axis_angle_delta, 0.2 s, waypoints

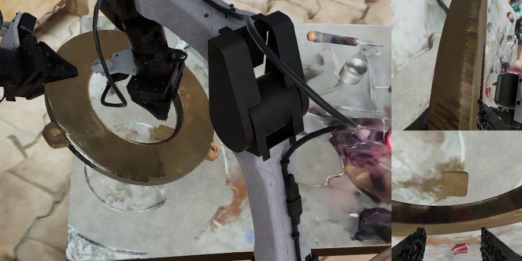R 333 -72 94, -12 -25 -96, 93 -37 -2, 47. L 377 98 116, 32 -77 -56, 1 -58 81, 31. Camera -119 2 719, 53 -16 -83, -9 -99 14

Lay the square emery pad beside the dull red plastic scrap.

right position: 0.1 0.3 -1.0; rotation: 0.92 -0.23 -0.33 3.0; gripper: 4.7
left position: 2.2 0.0 2.1; rotation: 0.11 -0.99 -0.09 8.3; gripper: 0.0
